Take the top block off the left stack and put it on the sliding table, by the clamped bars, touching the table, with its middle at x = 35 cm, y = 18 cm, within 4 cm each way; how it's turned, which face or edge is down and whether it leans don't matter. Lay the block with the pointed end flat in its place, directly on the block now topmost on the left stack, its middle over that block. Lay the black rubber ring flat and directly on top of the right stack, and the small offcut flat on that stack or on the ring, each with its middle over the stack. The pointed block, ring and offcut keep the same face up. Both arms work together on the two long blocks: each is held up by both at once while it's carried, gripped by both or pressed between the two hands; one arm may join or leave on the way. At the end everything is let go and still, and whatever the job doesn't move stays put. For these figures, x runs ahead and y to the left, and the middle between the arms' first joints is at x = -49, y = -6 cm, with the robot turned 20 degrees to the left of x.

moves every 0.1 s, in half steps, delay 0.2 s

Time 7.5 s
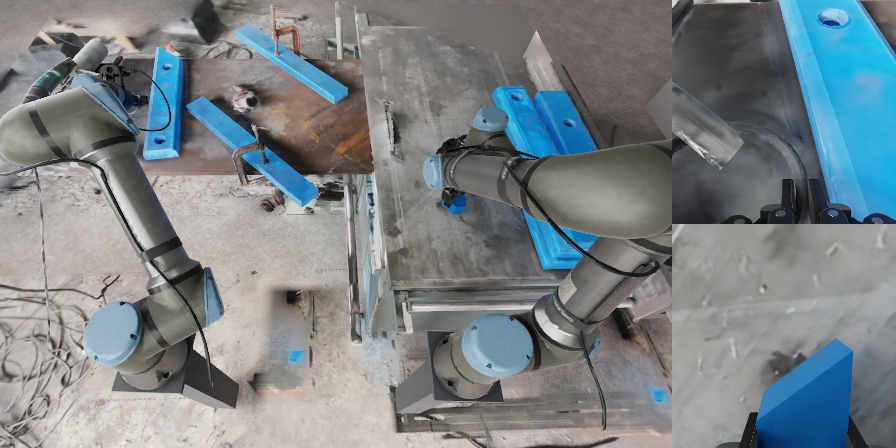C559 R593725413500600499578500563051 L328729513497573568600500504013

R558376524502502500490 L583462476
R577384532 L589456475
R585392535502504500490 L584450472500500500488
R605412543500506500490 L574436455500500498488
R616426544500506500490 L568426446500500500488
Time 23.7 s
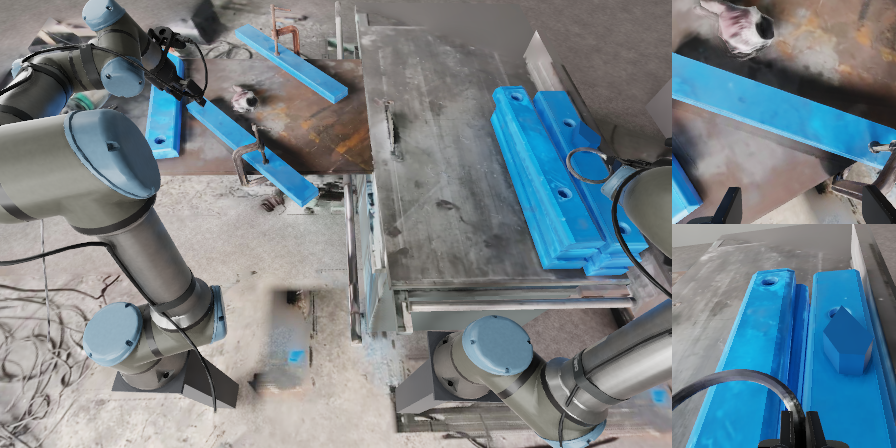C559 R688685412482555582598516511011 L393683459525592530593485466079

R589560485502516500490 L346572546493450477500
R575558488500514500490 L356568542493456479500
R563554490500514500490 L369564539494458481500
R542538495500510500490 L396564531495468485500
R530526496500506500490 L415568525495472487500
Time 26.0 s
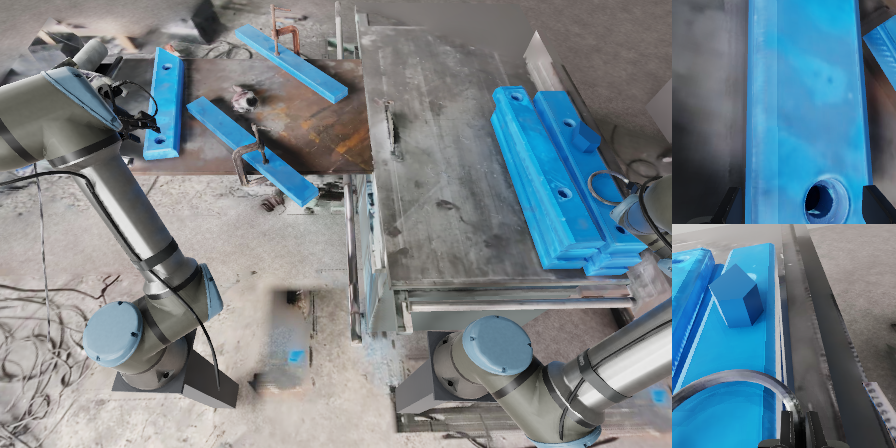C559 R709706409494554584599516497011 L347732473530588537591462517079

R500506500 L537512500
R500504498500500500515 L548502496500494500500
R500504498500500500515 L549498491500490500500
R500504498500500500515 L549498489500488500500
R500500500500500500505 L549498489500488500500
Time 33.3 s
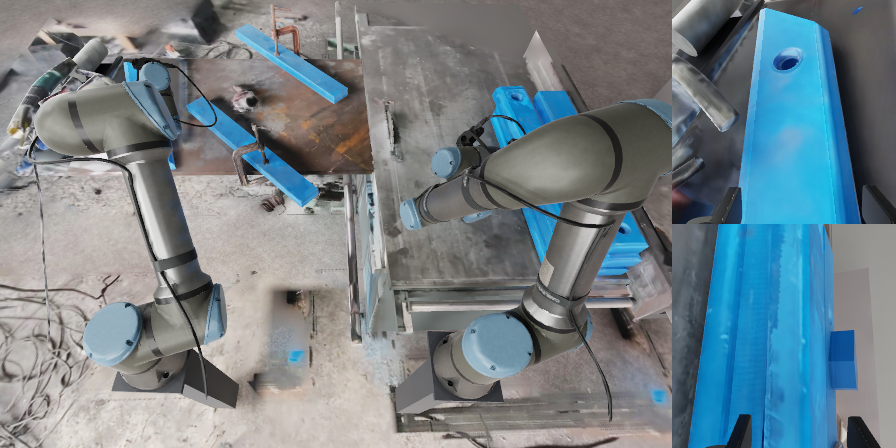C559 R635704434584535542537407503064 L336723509457574551589527536079

L467496489493500438500
L466496487491500432500
L464496487492500434500
L469496488493498438500
L474498491493498450500
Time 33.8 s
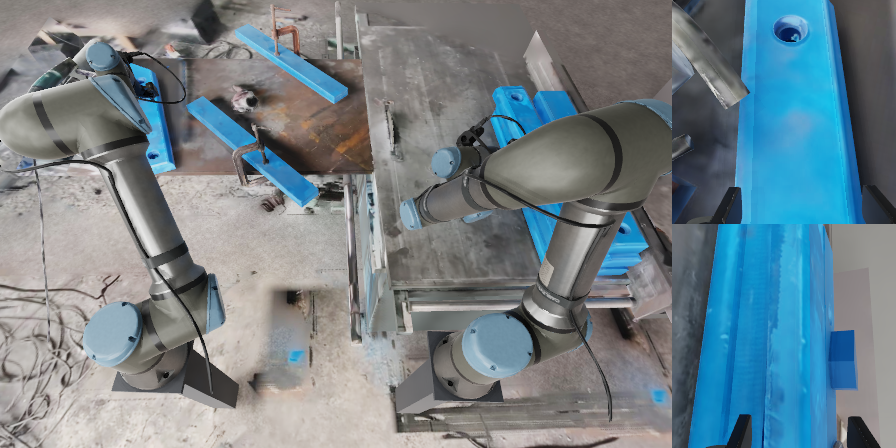C559 R635704434584535542537407503064 L330723506493588546593489535079

L478502493493498459500
L485500495496500474500
L487500497498500482500
L491500498500500492500
L494500499
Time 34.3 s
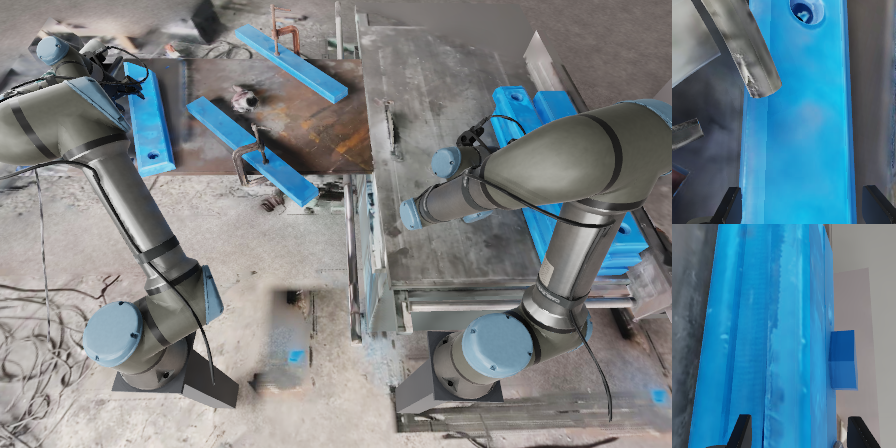C559 R635704434584535542537407503064 L327723505520588542585463537079

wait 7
L500506500
L500514500
L500536500500504500500
L500552498
L502556498500506500500
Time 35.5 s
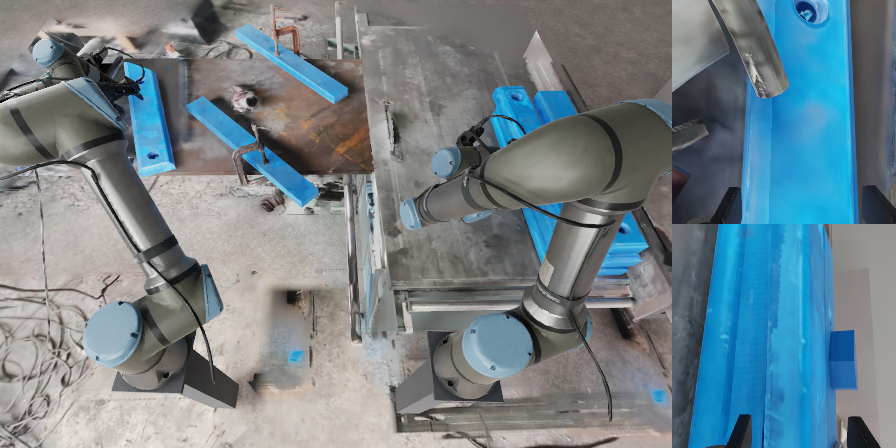C559 R635704434584535542537407503064 L326727505521588543586462536079

L502548498
L513532501
L521520504
L539508500
L546504496498496500500
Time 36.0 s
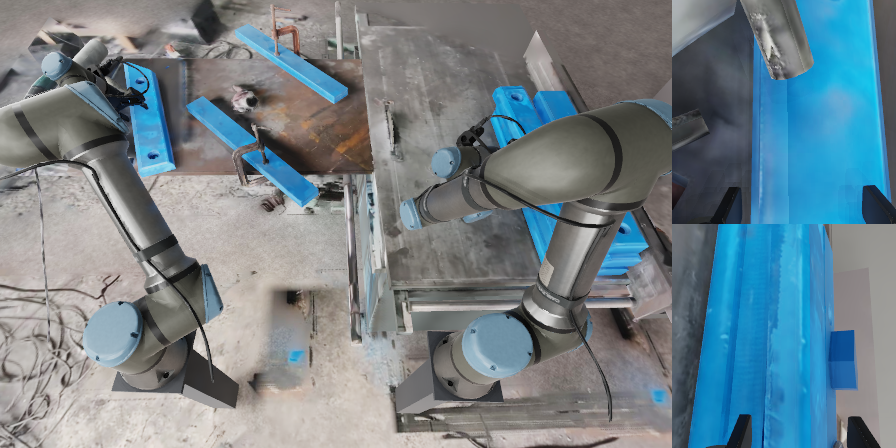C559 R635704434584535542537407503064 L327734505521588542586462534079

L553500491498494500500
L555496490500492500500
L555496490500494500500
L553496491500494498500
L544496495500494500500
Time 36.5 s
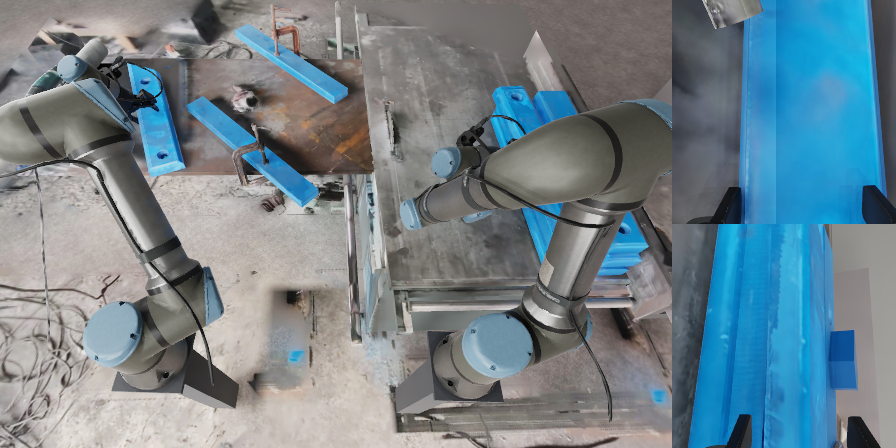C559 R635704434584535542537407503064 L337735503520588543585463538079

L534496495
L516490499
L508482498
L500462498
L495444497
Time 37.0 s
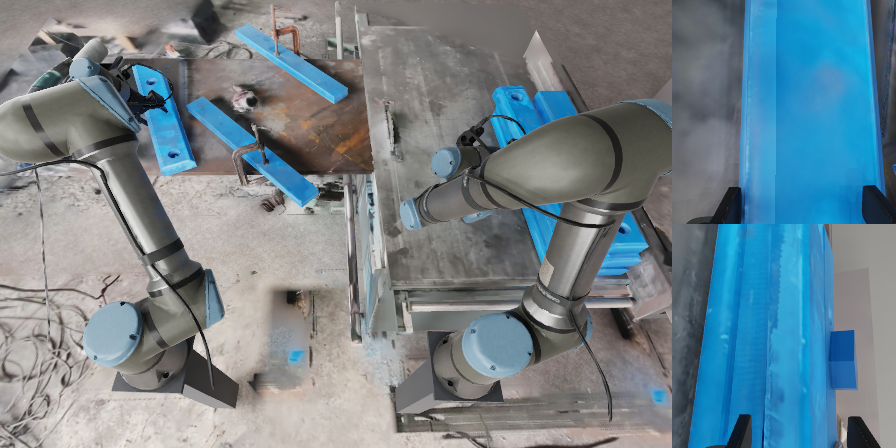C559 R635704434584535542537407503064 L343735502518588543584463541079

L492442502501500504500
L491448506500500508500
L495464515498500517500
L503472522497500523500
L505486534497500535500
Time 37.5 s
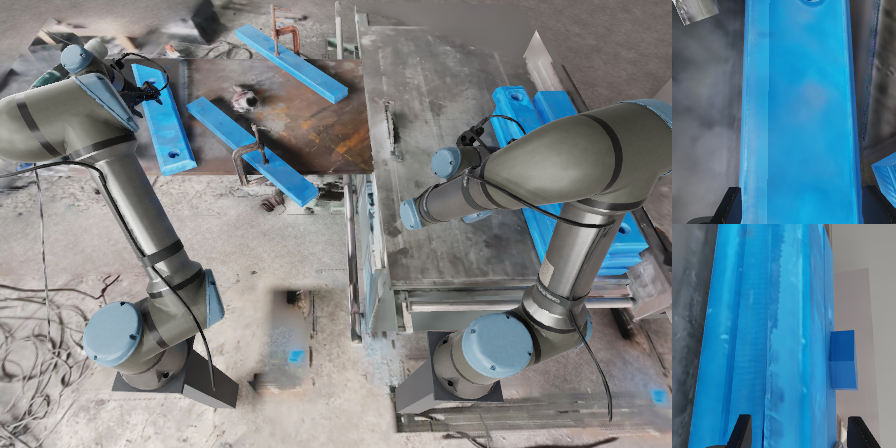C559 R635704434584535542537407503064 L341724503513590542586469541079

L507494541497500544500
L510500555494500557500
L511500561493500563500
L512500563493500563500
L510500557494500559500
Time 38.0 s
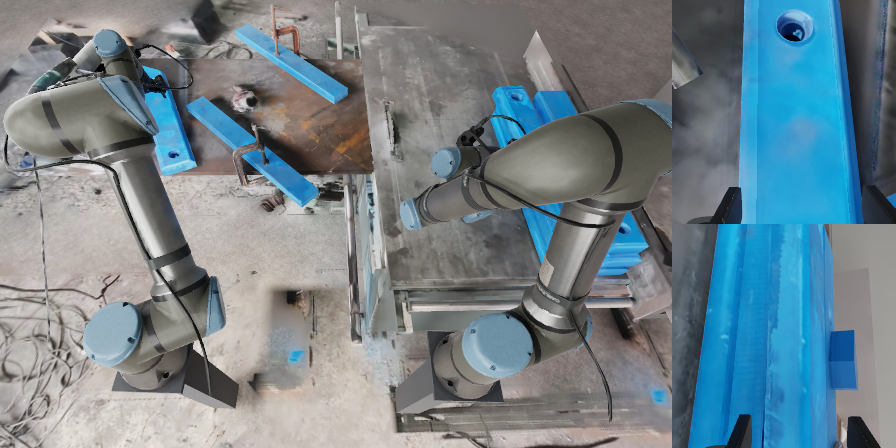C559 R635704434584535542537407503064 L343722514477589539591506541079

L510500547494500548500
L508500537496500540500
L505500523497500525500
L506500517499500516500
L504500509499500506500
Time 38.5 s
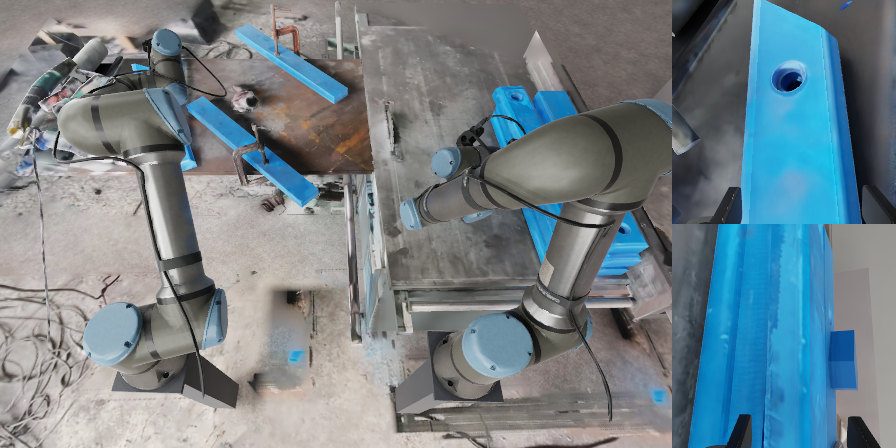C559 R635704434584535542537407503064 L344722522450579536584535541079

L505500505
hold
hold
hold
R505502503 L502510500
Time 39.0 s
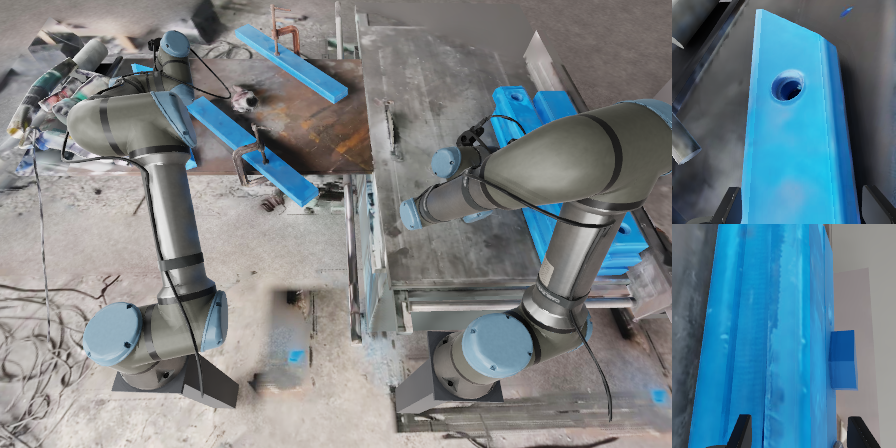C559 R635704434584535542537407503064 L344722523448577536583537541079

R511504506 L502520500
R525510513 L502542498498502500500
R537516519 L501560496
R546520523 L499560494
R548520524 L497548495
R543518521 L484524485
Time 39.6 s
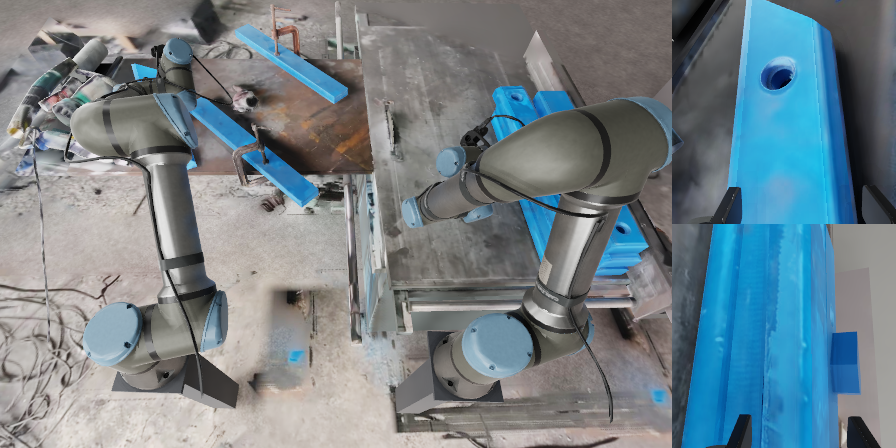C559 R640706437584535542537407503064 L344731523448578536584537540079

R539516520 L472512475498498498500
R532514516 L465502461498496498500
R530512516 L466496454500494500500
R518504508 L466496446500492502500
R510496506 L468496448500492500500
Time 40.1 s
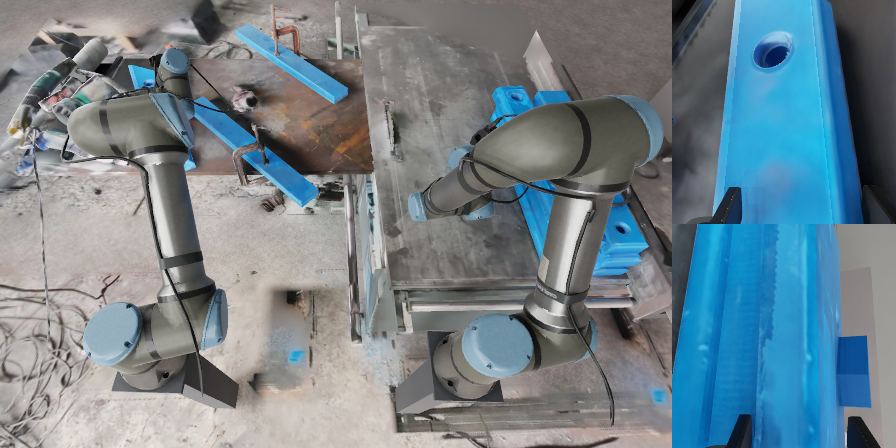C559 R649710441584535542537407503064 L340734517448578534583537541079

R502494502500498500460 L470496447500494500500
R502496502500498500460 L470496447
R502496500502500500460 L476496456500498502500
R502498498502502500460 L481496467
R502498498502502500460 L490490484
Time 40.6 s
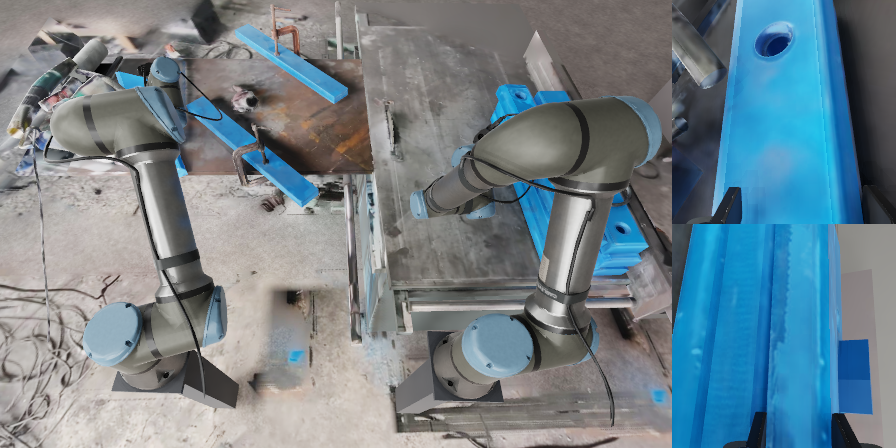C559 R650709442583535543537407504043 L334734506447578533582537544079

R502498500500500500460 L494484493
R494498499500500500460 L500466502
R485498499 L505454503
R469498499 L507442505
R456498497 L509442504
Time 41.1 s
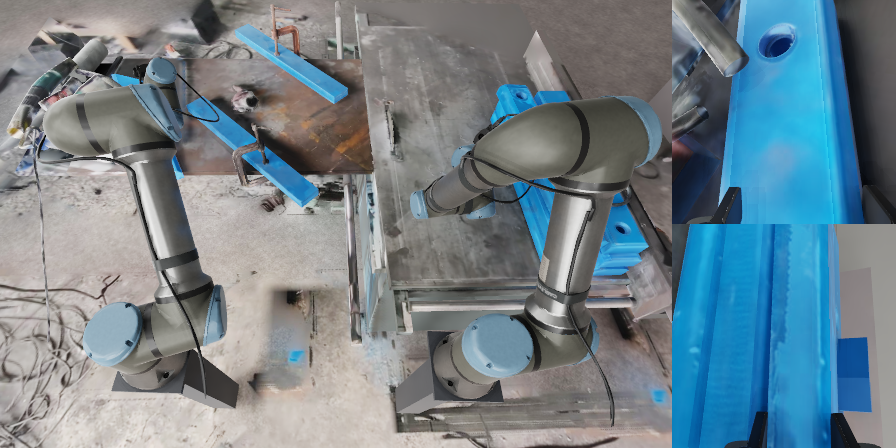C559 R649709441584535542537407503043 L333729504446578532581538544079

R448500497 L507454505
R448498497 L505466503
R461498498 L503484503
R471496498 L500490502
R496500499502500500526 L500494502
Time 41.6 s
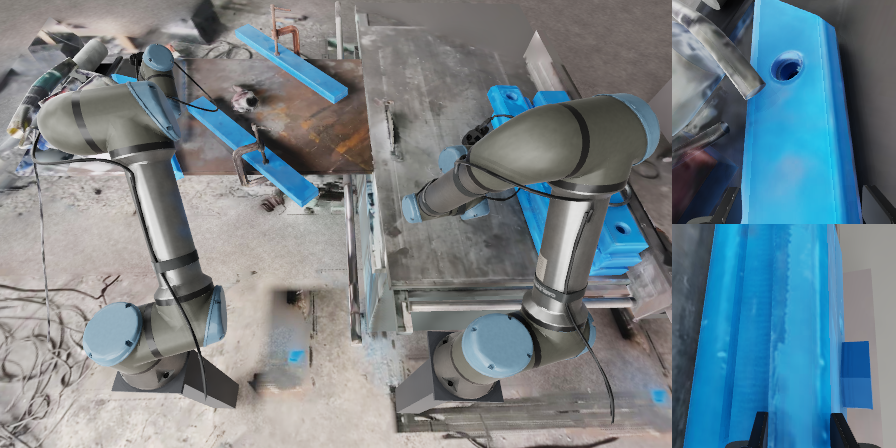C559 R640709441583535542537407503043 L334723504446578532581538544079

R509502502500500500526
R521504504500500500526
R523506503500500500517
R517506502500500500505
R513504501
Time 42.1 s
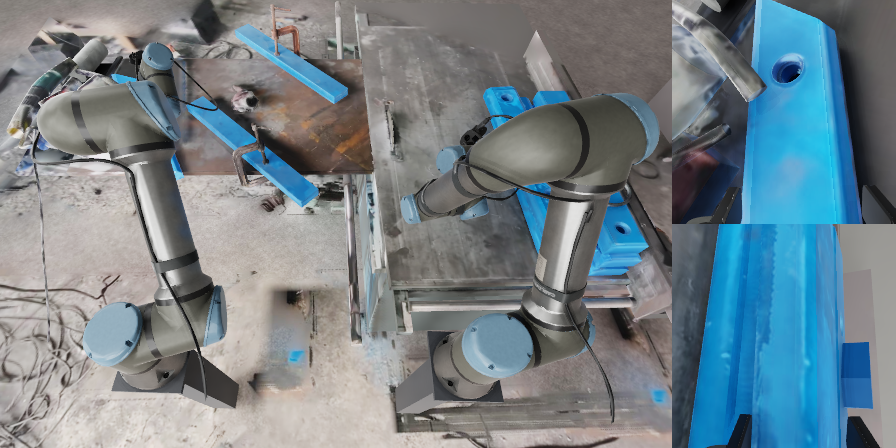C559 R642710441583535543537407503069 L334722505446578532581538544079

R513502501
R517506502
R529508502
R538512504
R537510502
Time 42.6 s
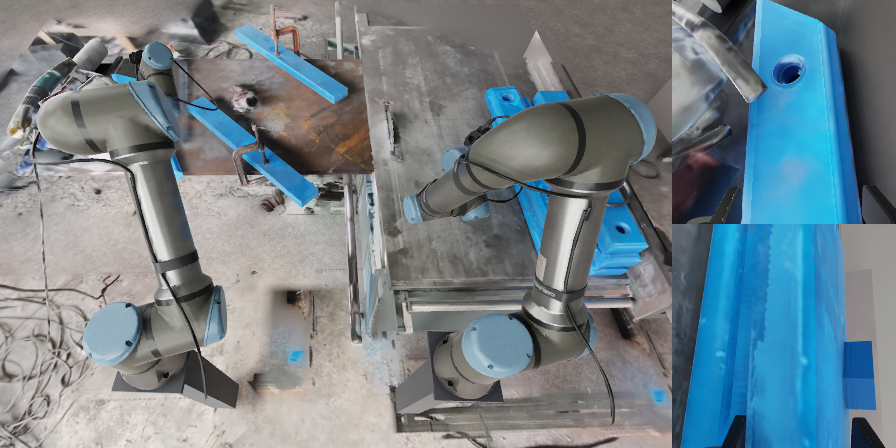C559 R646711441583535543537407503068 L334722505446578532581538544079

R528510504
R513506501
R504504501
R498494500
R498488500
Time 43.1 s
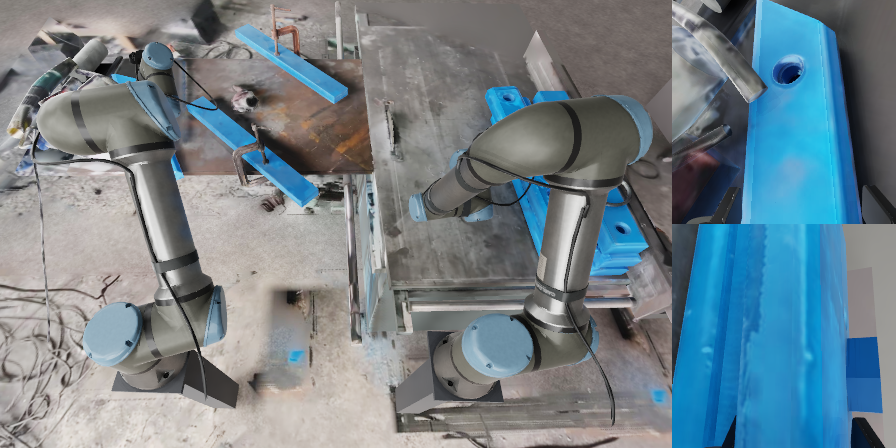C559 R650712441584535542537407503068 L334722505446578532581538544079

R498472500500500500460
R498462500502500500460
R500462500502500500460
R500472500502500500460
R500486500500500500460
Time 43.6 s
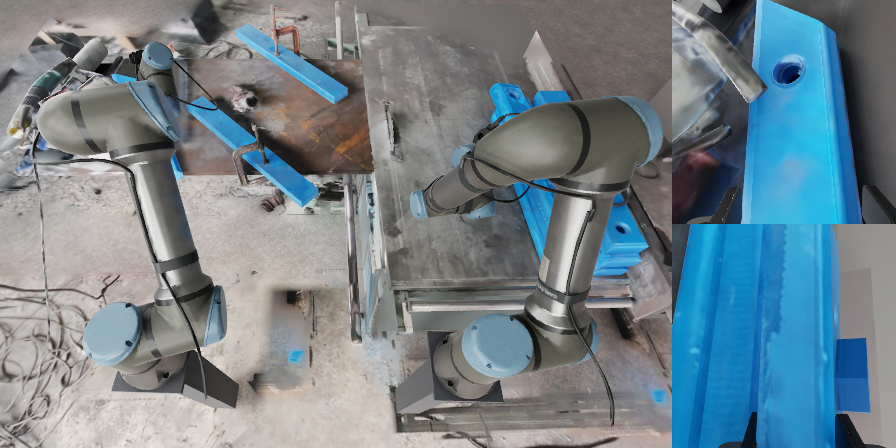C559 R650706441584535543537407503042 L334722505446578532581538544079

R500492500500500502460
R500496500500500500460
R498496500500500500460
R498498500500500500460
hold
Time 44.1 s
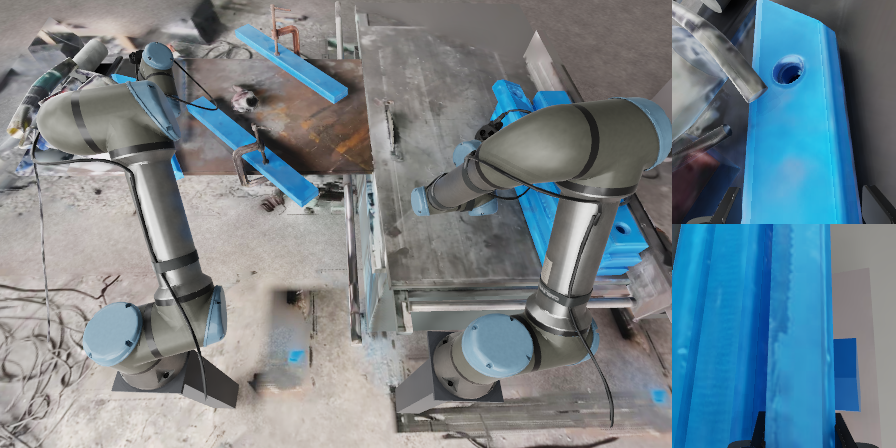C559 R650705441583535543537407503040 L334722505446578532581538544079

hold
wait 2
R502496500500500502490 L503492495
R502494500501500504490 L505484493
R504490501501500512490 L513462483
R506488501499500516490 L517450476
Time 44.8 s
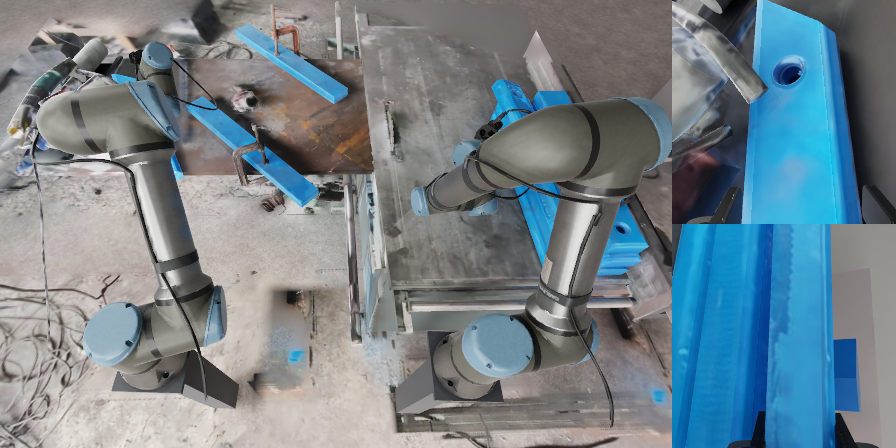C559 R650705441583537543539408503040 L335720504446578532581538544079

R511482502497500525490 L530422461
R513478501498500529490 L538410451500502498500
R515472503498500537490 L553400435501508496500
R517470502498500539490 L564404427501516494500
R519466504497500544490 L579418411500526490500
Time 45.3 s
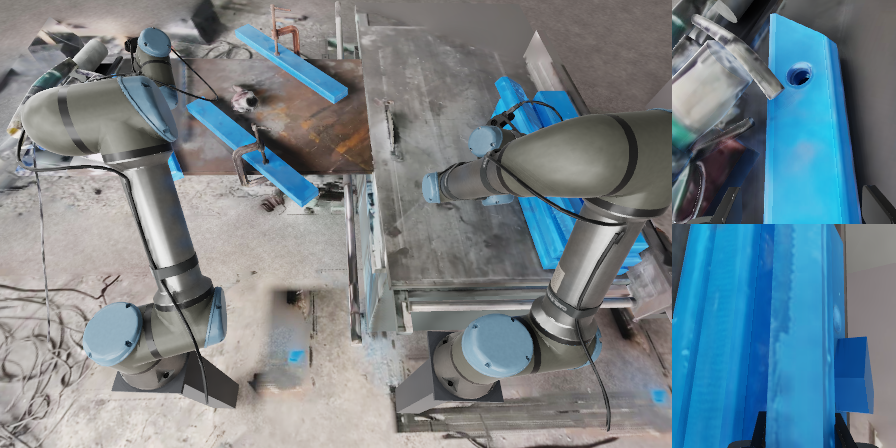C559 R652701441572555542558419505040 L343701494448579534583536542079

R521468504497500542490 L588430405499532488500
R521466504497502544490 L601446390501540485500
R521466504499502541490 L608452383501544484500
R523462503499502543490 L614458375501550484500
R526462505499500541490 L616458375500550482500
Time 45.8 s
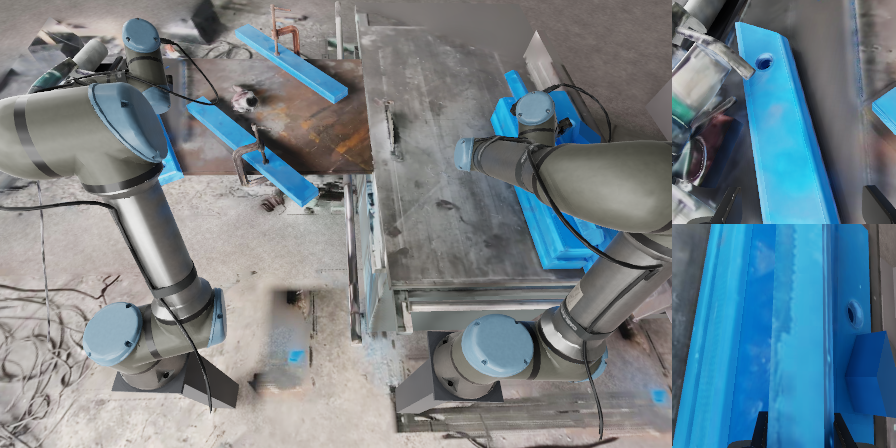C559 R656696442553575539580440507040 L362688473465582545594528520079

R526456505499500543490 L617460370500552482500
R524452505499500541490 L618460372500550482500
R522448506500500537490 L620462374502550483500
R520448506499500533490 L623464377502548483500
R509460504500502527490 L630466382504544483500
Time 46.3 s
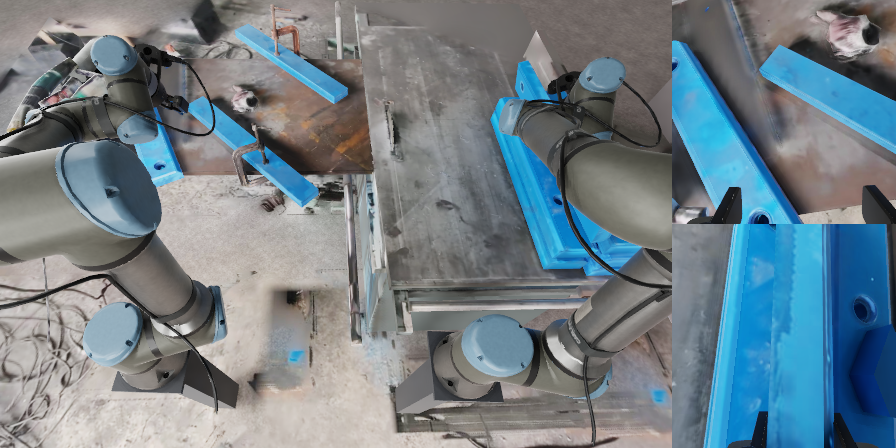C559 R662686442524589538596471508040 L392677442500585553597513478079

R505466503499504523490 L635470387504542483500
R493476504501508516490 L643474393508538482500
R489478504501510514490 L645478397509536484500
R472486504503516512490 L653482405511530483500
R464484504502520510490 L657486411511526483500
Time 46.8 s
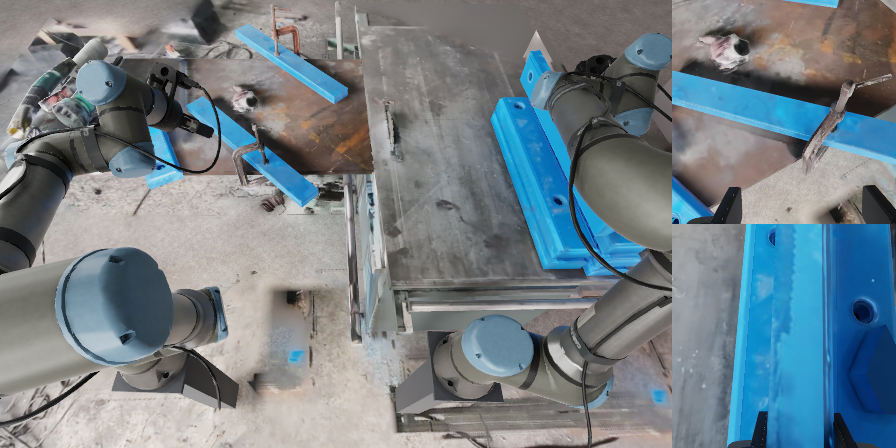C559 R662681442512592536599485503040 L420671420526580554588504452079

R447488503504528507490 L663492420513520483500
R441494503504534507490 L664494424515518484500
R429496501504538507490 L668498433517512484500
R427494504506540507490 L669502439517510484500
R423494502504542507490 L670506445517506484500
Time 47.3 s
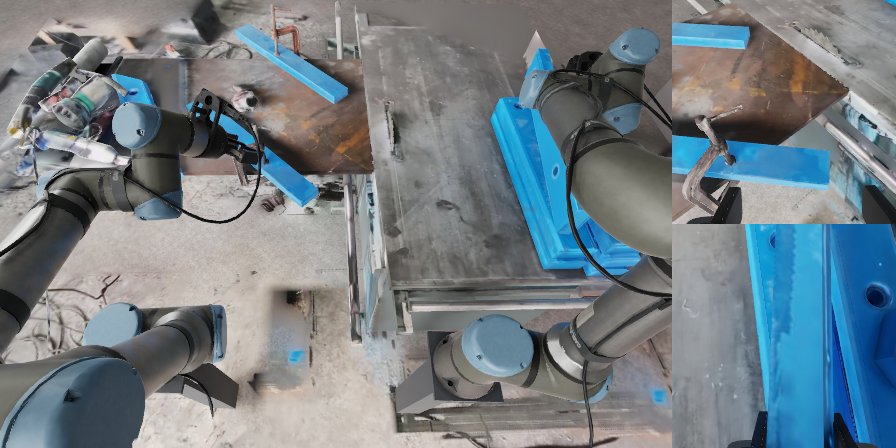C559 R651680442514593535598492481040 L456667402544570557579500438079

R424496500504542509490 L671508447517506484500
R424496500504542509490 L671508449517504484500
R424496500504540509490 L673510448517506484500
R429496501504538507490 L673506448517506486500
R435496502504536507490 L671508449517506486500
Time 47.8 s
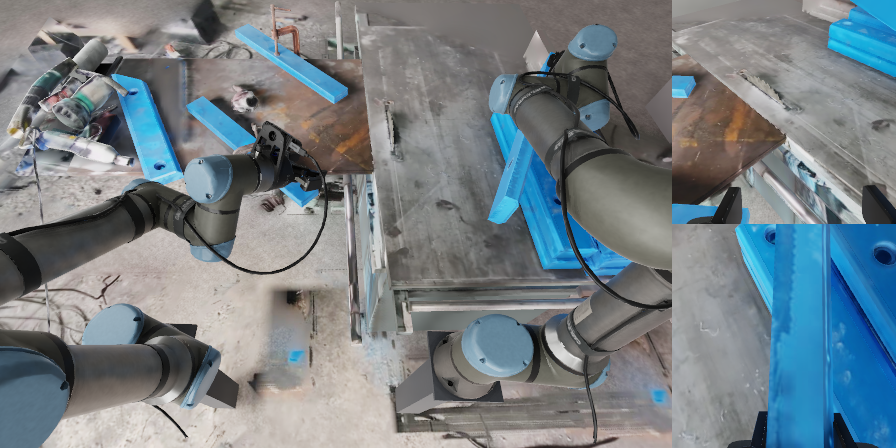C559 R634679442519593532587499451040 L495668390555555563576499435079

R449498499503528505490 L669506449517504486500
R457496501503524505490 L669508449517504484500
R473496500503514503490 L655508460514504487500
R482496502502510502490 L641510471512504489500
R492496502 L623512492507502494500
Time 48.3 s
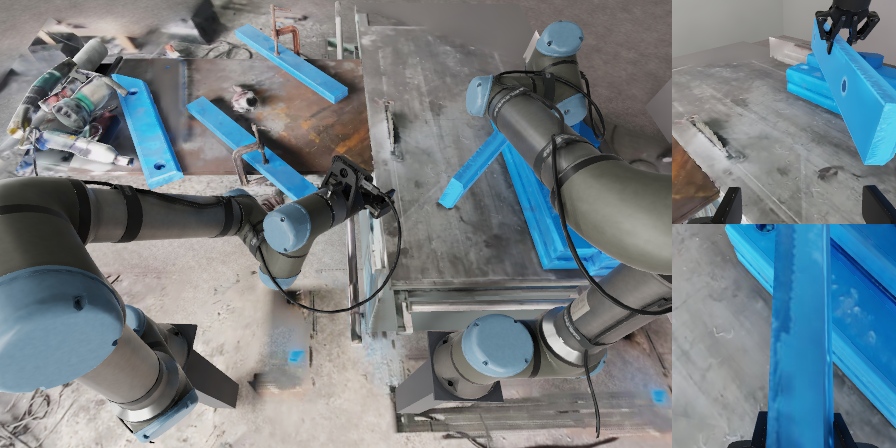C559 R622679442522593529574504433040 L536669378563538568573499432079

R494498501 L616512499505500497500
R498498500 L596512510
L584512510
R500496502 L555512510
R500496502 L539510508
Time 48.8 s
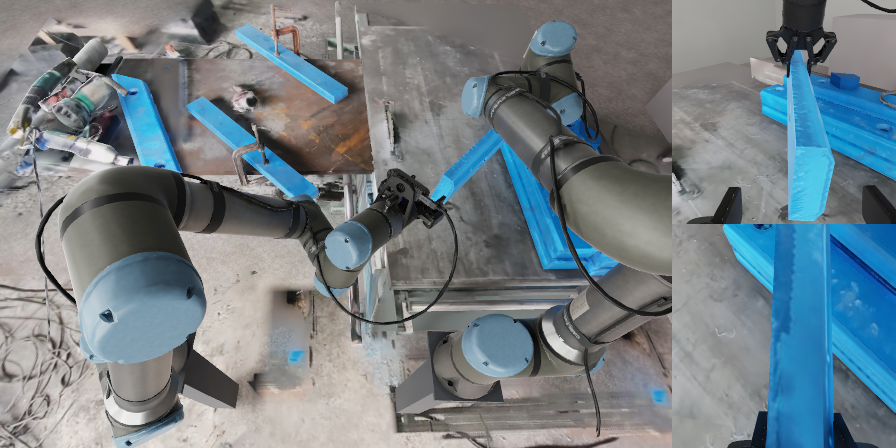C559 R621679442522593529573504432040 L559670379564534569573500432079

R500496502 L515508505
R500496502 L507506503
R500496502 L500506500
L500506500
L500506500
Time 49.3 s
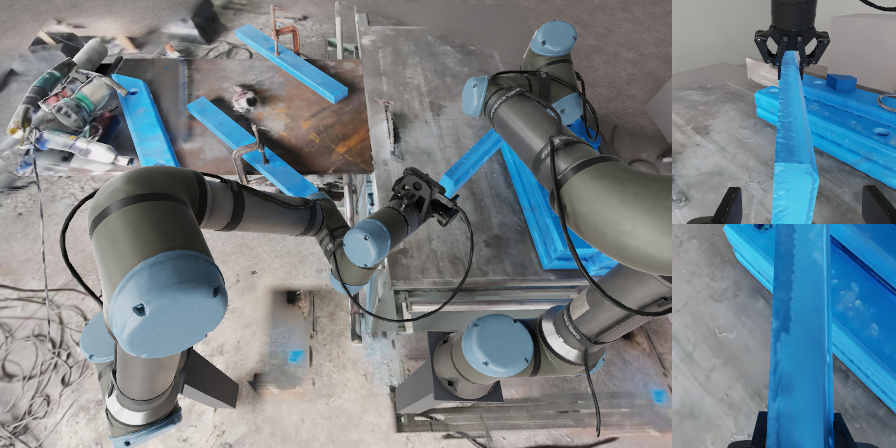C559 R621679442522593529573504432040 L562670380564534569573500432079

L500506500
L500504500
hold
hold
hold
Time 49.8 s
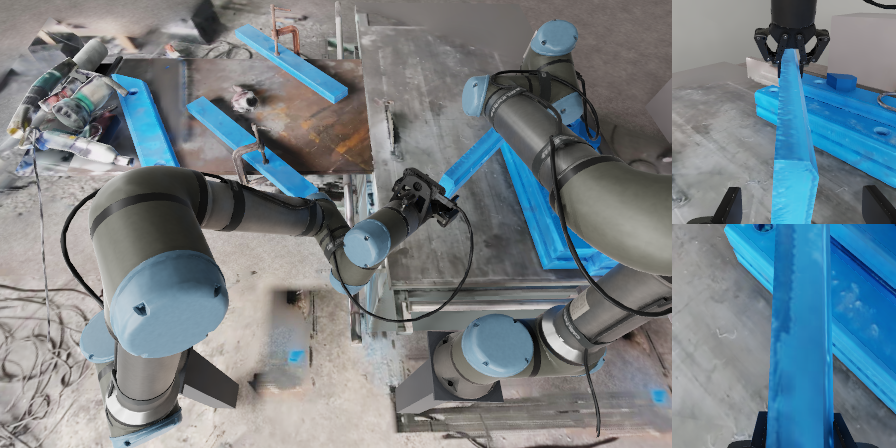C559 R621679442522593529573504432040 L562671380564534569573500432079

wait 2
L503504503
L508508509502502502500
L519514520505502505500
L526518533510500508500
L534524544508500509500
L537526547508500507500
L536522545
L536518541
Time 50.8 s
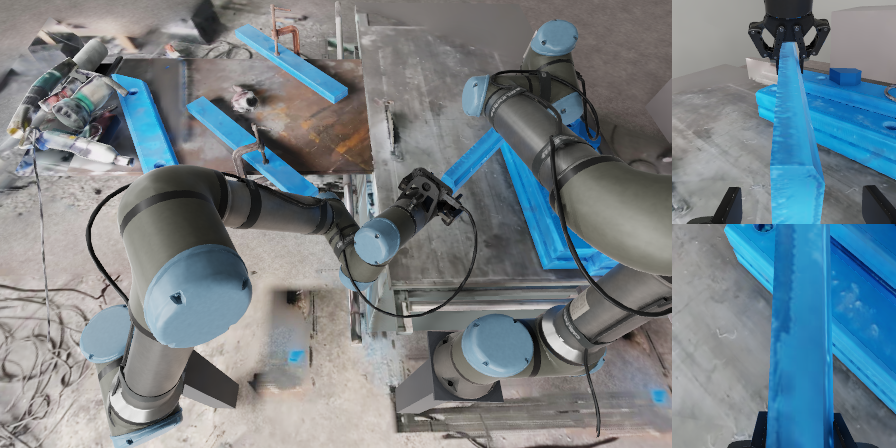C559 R621679442522593529573504432040 L568676386563534570572507431079

L525510531
L517506521
L506502509
L501500506
L501500504500500500460
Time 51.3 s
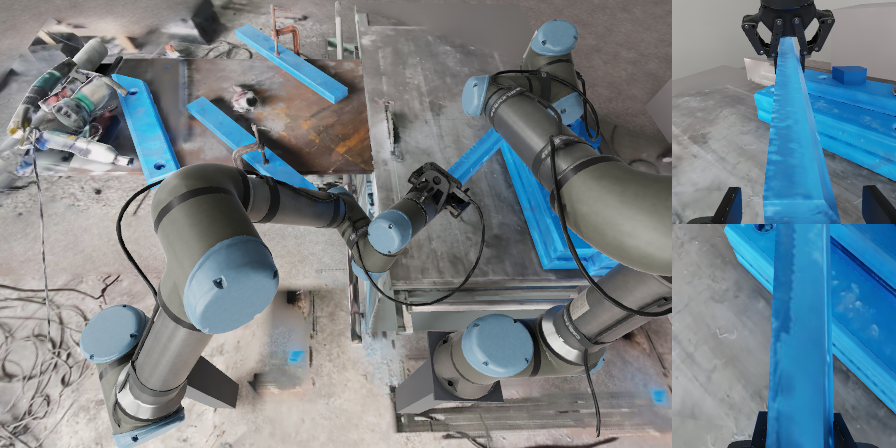C559 R621679442522593529573504432040 L573679392563534570572508431079

L501500504500500500460
L501500504500500500460
L501498504500500500460
L500498502500500500460
L500498502500500500460
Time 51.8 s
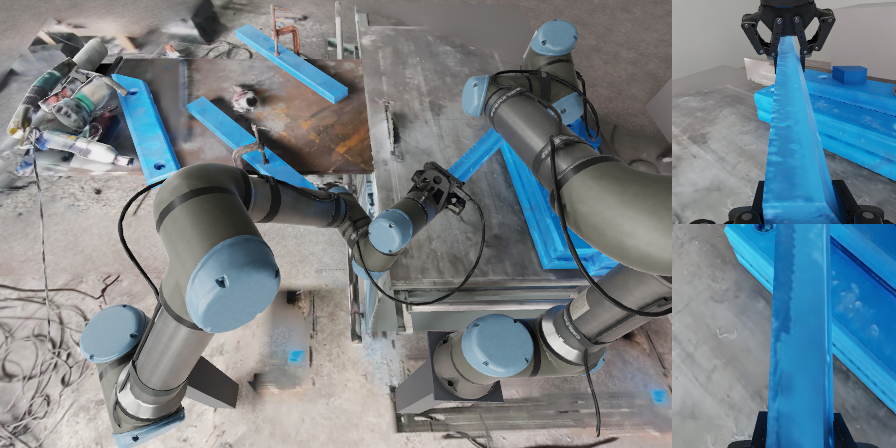C559 R621679442522593529573504432040 L573679392563534570572508431040

L500498502500500500460
L500498502500500500460
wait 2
R494502501 L497498503
R491502504 L493498504
R480502511 L484500510500498500490
R471504517498498500490 L478500513
